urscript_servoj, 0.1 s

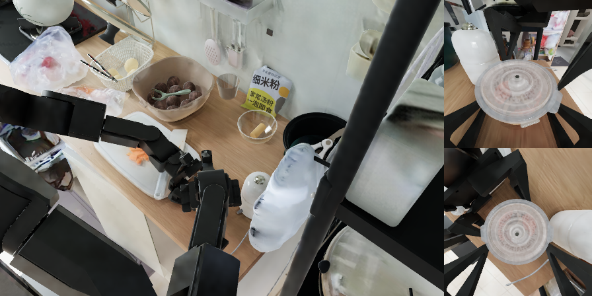R joints -25 52 45 -100 -52 16 65, 378 -258 79, 20 24 -95, 76 -65 0, 98. L joints 40 4 -68 44 21 -40 11, 396 -218 39, -1 -96 -27, -100 1 1, 93. Camera 13 -628 940, 47 42 -78, 67 -74 0
servoj([-0.4316, 0.9091, 0.7780, -1.7375, -0.9088, 0.2731, 1.1352]) # right
rq_move(6) # right
servoj([0.7005, 0.0629, -1.1891, 0.7666, 0.3586, -0.6956, 0.1979]) # left
rq_move(19) # left

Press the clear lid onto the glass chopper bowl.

servoj([-0.4351, 0.9107, 0.7836, -1.7328, -0.9106, 0.2741, 1.1372]) # right
rq_move(1) # right
servoj([0.6980, 0.0625, -1.1864, 0.7665, 0.3553, -0.6925, 0.2092]) # left
rq_move(35) # left
